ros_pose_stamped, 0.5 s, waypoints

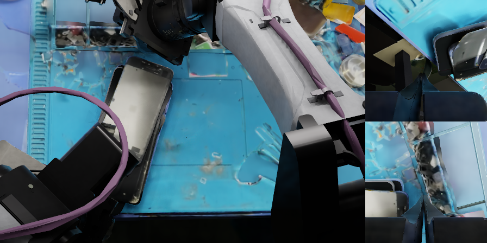R 445 -77 26, 15 53 -83, 95 -30 -2, 0. L 205 -20 22, 13 -14 -98, 82 -54 19, 0. Camera 124 -4 802, 27 -15 -95, -4 -99 14
right_pose: {position: {x: 0.4450, y: -0.0771, z: 0.0257}, orientation: {x: -0.775, y: -0.562, z: -0.226, w: 0.179}}
right_gripper: {position: 0.0000}
left_pose: {position: {x: 0.2046, y: -0.0199, z: 0.0220}, orientation: {x: 0.876, y: 0.472, z: 0.023, w: 0.095}}
left_gripper: {position: 0.0000}

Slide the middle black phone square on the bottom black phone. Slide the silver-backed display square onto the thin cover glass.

right_pose: {position: {x: 0.4463, y: -0.0835, z: 0.0241}, orientation: {x: -0.783, y: -0.558, z: -0.220, w: 0.167}}
left_pose: {position: {x: 0.2123, y: -0.0086, z: 0.0213}, orientation: {x: 0.867, y: 0.488, z: 0.046, w: 0.086}}
